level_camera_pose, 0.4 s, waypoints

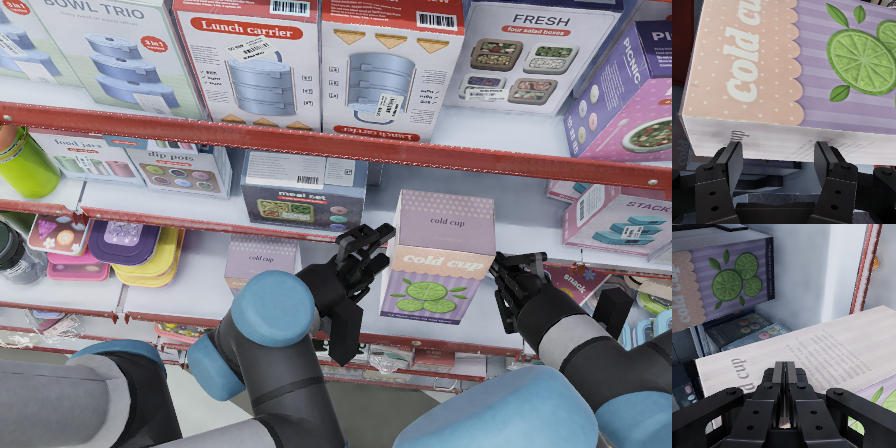R 232 775 257, -29 57 77, -7 79 -61, 1. L 78 785 283, 70 34 63, -6 90 -43, 50. Camera 1291, 2 93 38, 100 -2 0
R558694314471557577493579439001 L520696321570534563494590457050

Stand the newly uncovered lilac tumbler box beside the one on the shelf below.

R551721313471565570492571430000 L515724318572534560495590456050
